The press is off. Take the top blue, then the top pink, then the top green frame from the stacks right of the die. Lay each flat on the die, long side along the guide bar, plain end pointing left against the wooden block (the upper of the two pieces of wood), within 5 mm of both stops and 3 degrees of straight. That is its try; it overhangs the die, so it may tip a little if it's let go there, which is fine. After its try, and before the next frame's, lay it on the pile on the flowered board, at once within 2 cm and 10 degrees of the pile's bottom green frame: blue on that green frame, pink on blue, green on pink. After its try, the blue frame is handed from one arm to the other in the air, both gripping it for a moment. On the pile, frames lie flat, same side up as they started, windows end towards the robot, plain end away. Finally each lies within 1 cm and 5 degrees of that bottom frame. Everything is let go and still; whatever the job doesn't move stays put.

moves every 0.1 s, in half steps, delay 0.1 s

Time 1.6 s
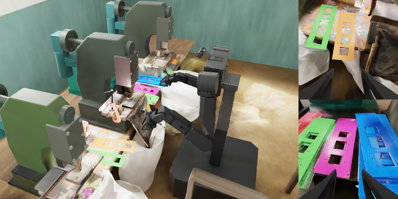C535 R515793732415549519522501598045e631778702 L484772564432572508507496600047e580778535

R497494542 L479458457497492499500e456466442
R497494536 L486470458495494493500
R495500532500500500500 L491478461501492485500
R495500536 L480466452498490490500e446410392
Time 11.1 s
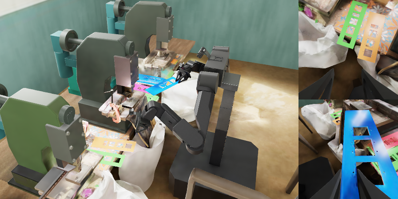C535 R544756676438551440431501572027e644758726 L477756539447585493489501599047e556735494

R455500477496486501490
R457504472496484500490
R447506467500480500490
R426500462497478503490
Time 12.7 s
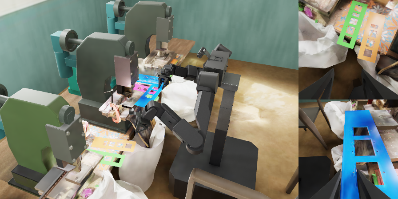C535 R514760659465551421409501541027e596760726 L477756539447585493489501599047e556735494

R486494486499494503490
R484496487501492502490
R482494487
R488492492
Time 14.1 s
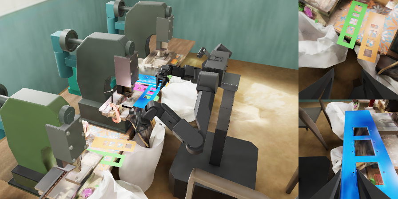C535 R511760657468550420407501537027e590759724 L477756539447585493489501599047e556735494

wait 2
R481500505498498501490
R460502513
R437502524499502496490
R428506530
R432508528499500496490
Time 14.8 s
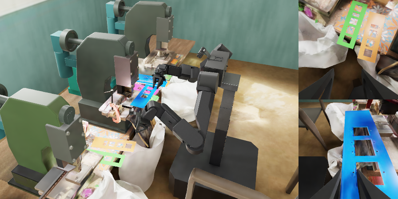C535 R505759658469550419406500535027e585757724 L477756539447585493489501599047e556735494

R431518522500502496490
R434528519502506495490
R452526514502506495490
R461516511500504496490
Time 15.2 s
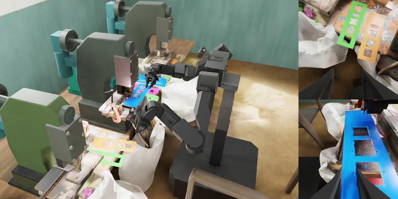C535 R491761661470549418406501535027e573752722 L477756539447585493489501599047e556735494

R464512512
R462508508
R479506506
R484508504
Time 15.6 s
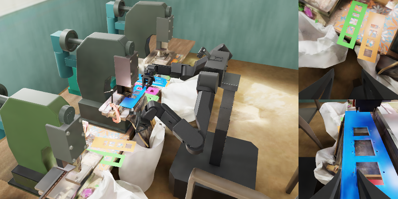C535 R485762662471550418406502535027e568750719 L477756539447585493489501599047e556735494

R484508504
R480508499
R485506501
R489506500
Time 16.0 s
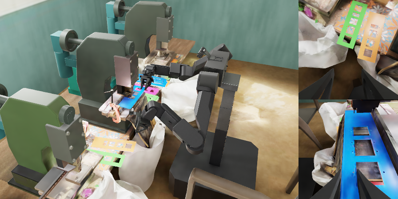C535 R482763660471550418406502535027e565749717 L477756539447585493489501599047e556735494

R491508499
R490508495
R492508495
R494506496
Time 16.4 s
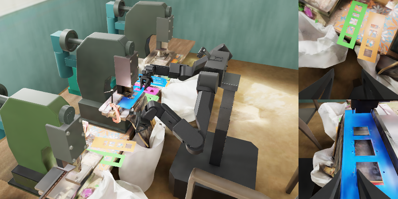C535 R481763660471550418406502535027e565749717 L477756539447585493489501599047e556735494

R496506495
R494506496
R495506493
R494506496
R494506496
R494506496
R494506496
R494506496
R496506495
R494506496
R516498492 L502500510508496503500
R537490490 L505500519515492505500
R561486487 L508500533521492505500e496508506
R583490481 L510498543524492508500e491506505
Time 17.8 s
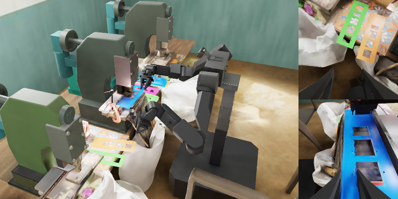C535 R483761659469550419407503537027e567751717 L478757540447585495483495598047e557736495

R589498481 L511492545519496510500
R561502492 L505488535514500508500
R558502489 L506494538517498506500e492508507
R567502485 L509496539522492507500e490508508
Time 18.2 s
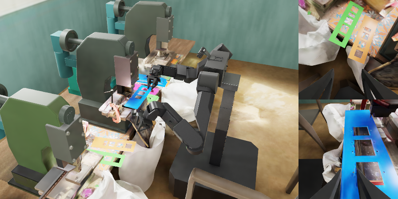C535 R495759655470550419407502536027e577756720 L479758544444583502477483596047e556738496

R589504481 L512490547521496509500
R563506491 L505488536516500509500
R556502485503498507490 L509494539520498507500
R560504477505502509490 L509492541523492508500e496534523
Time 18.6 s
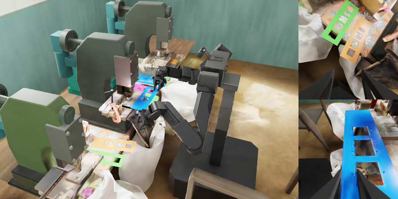C535 R506760651471550419406503535027e584760721 L481758549441581507474473593047e556740498

R571508473506502510490 L508490548525492510500e496540529
R542518465512504519490 L511488556528492511500
R504522460518510530490 L513492561535488512500
R490516446513508534490 L516492569537488514500
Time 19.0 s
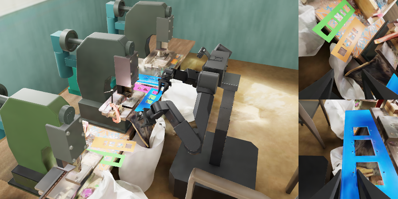C535 R513763645462554425408489538027e592766716 L482758556436576514466456583047e556749504

R492514435511504534490 L514488563537488514500
R491518443512506532490 L512484560536488516500
R489520449514508531490 L511484558536484516500e530592611
R490518446511506530490 L515486561537484514500e533592626
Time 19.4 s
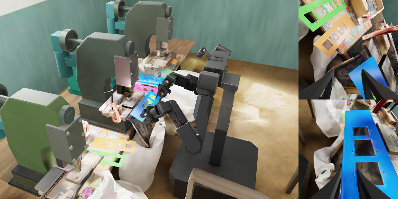C535 R508768635445551434417462540027e593774703 L485759566429566522462436567047e561765519

R492518441512506532490 L514488565541486512500
R494524440514506531490 L512484553538484515500
R500526434513504529490 L514484553538484515500
R497526437515504528490 L511494562537484512500
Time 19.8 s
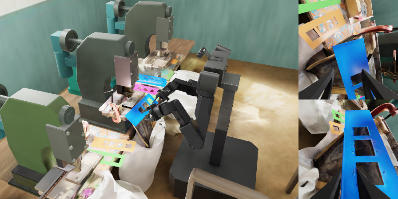C535 R503772625429543444432438538027e594779693 L487759576421554528461420545047e569780544

R498528439514502525490 L508500565531488509500e555532659
R503526458509502514490 L505500547521494505500e535516609
R502536467508502510490 L499508530513494499500
R496532474510506515490 L487508522
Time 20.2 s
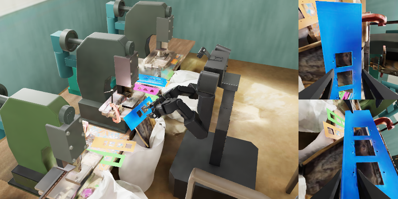C535 R501774615420533449446423534027e594780688 L489759587416545531463412528047e579786568

R500536466510504509490 L489514532
R506528476505500502490 L495510526
R504522481503500503490 L494506524
R500520489505504509490 L492504524e497500503
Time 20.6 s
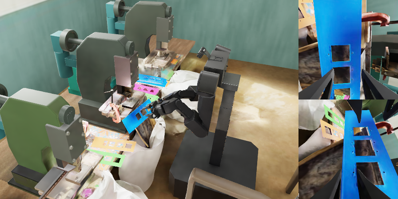C535 R499777611417530452452418531027e593781685 L487761589416545530462412528047e581786572

R502524482507502506490 L494508528e496500501
R505524481505502502490 L495504521
R505518490 L496502512
R506516489503502503490 L497504514
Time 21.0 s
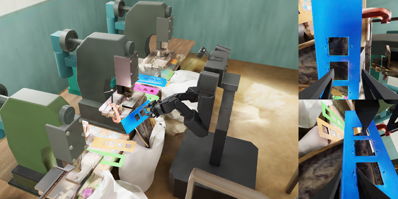C535 R497778608414526455459414529027e592781684 L486762593416544530463411527047e580786572

R505518490504502505490e499500498 L496506517e499500496
R506522483503500503490e499500496 L495506521e496500495
R505520490 L497502514
R503514501 L498502505
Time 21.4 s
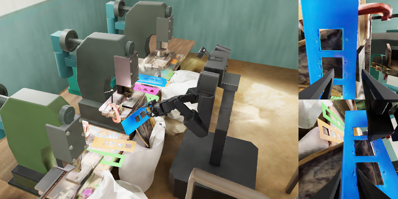C535 R498779606414524455461412528027e592781683 L485762595415544530464411527047e580786572

R503506501 L497500503
R503504501 L497500503
R503504501 L499500503
R503504501 L497498503
hold
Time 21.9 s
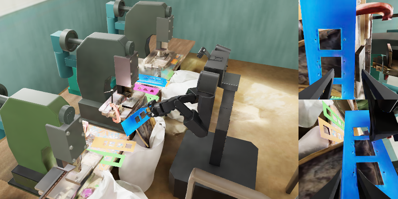C535 R498780606413524456462412528027e592781683 L485763595415544530463411527047e580786572

hold
hold
hold
L493504505
L486508508503500501500
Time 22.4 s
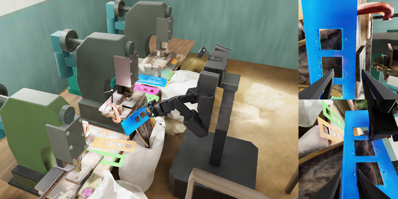C535 R498780606413524456462412527027e592781683 L485763596416544530463411527047e580786572

L484510508
L484508504e490500495
L491500505e489500489
L489498500501500502500
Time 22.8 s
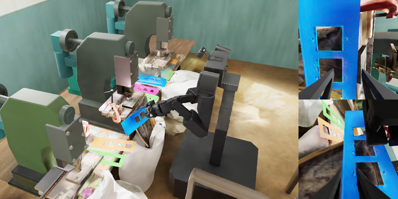C535 R498780606413524456462412527027e592781683 L483765598416544532463411526047e580786572

L486498503
L484504504
L488502502
L494498500e493500492
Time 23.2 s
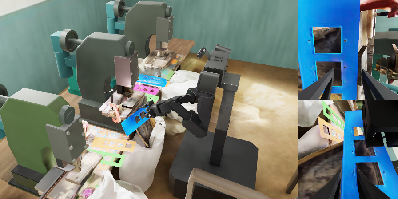C535 R498781606413524456462412527027e592781683 L481766598416544532464411526047e578786571

L497496499e494500490
L498494494
L499494498
L500494500
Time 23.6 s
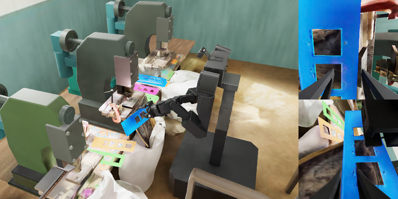C535 R498781606413524456462412527027e592781683 L480766598416543532463410525047e578786569

L500496500
L500496500
hold
L500498500500502500460
L500498500502502499460
L497496499500500500467
L500498500500500500474
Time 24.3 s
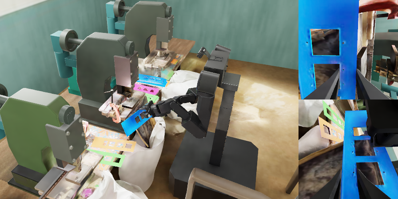C535 R498781606413524456462412527027e592781683 L480766598416543532464410525027e577786569

L500498500500500500474
L500498500500500500474
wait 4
R500500500501500502520
R500500500501500502520
R500502500502500499518
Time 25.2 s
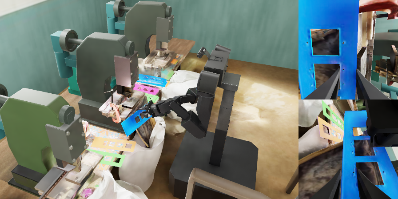C535 R498781606413523456462412527027e592781683 L480766598416544532463410525027e577786569

hold
hold
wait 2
R518496514497502499500
R537492529
